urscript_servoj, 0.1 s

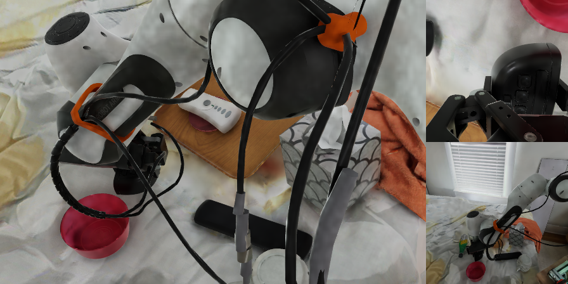R joints 37 62 21 -80 -26 136 69, 418 573 35, -2 0 -100, 5 100 0, 69. Camera -122 205 862, 57 23 -79, 13 -97 -18
servoj([0.6485, 1.0871, 0.3606, -1.3948, -0.4548, 2.3801, 1.2099])
rq_move(57)

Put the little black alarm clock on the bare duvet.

servoj([0.6519, 1.0996, 0.3576, -1.3647, -0.4721, 2.3733, 1.1791])
rq_move(171)
